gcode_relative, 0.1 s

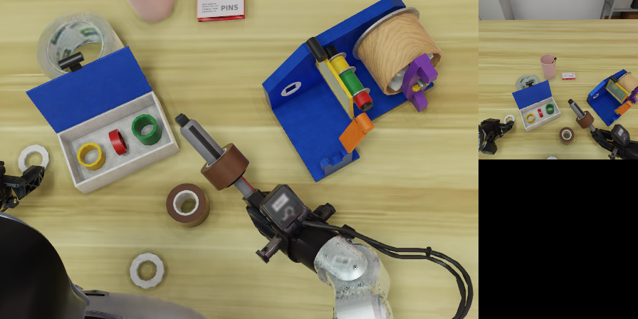R 202 -98 56, 55 68 -48, -75 66 6, 20. L 249 229 40, 61 -7 -79, -11 -99 1, 56. Camera 1 -204 877, 30 15 -94, 6 -99 -14

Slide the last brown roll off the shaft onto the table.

T1 G91 G1 X0.0 Y0.0 Z0.0 A0.0 B0.0 C0.0 S0.0
T2 G91 G1 X-0.6 Y-5.3 Z3.7 A-1.5 B1.0 C-0.7 S55.8
